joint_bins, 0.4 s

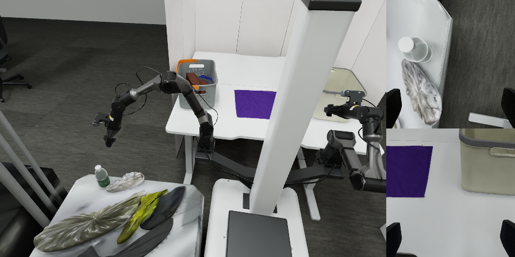R joints 0 -1 -29 2 66 -3, 102 -294 441, 84 7 -53, 8 -100 0, 100. L joints 103 118 -84 -2 39 1, -91 781 285, -7 36 -93, 98 18 -1, 100. Camera -863 230 1077, 75 13 -65, 16 -99 0

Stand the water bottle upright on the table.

128 128 128 128 128 128 255 150 168 80 128 147 128 255
